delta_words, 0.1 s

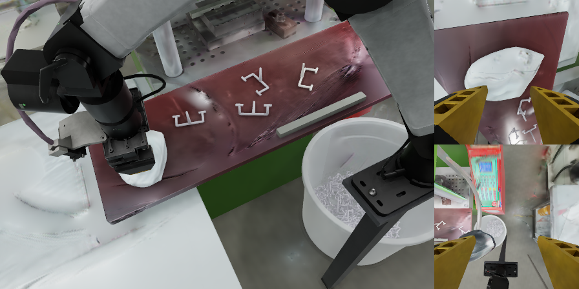R 546 131 673, -22 87 44, 90 1 43, 94. L -187 408 310, -14 96 26, -24 -28 93, 63. Camera 520, -9 81 58, 99 11 0

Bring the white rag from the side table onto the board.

R right 0 tipaway 0 open 1 L left 10 up 34 near 1 tipnear 2 cw 4 tipleft 3 open 3
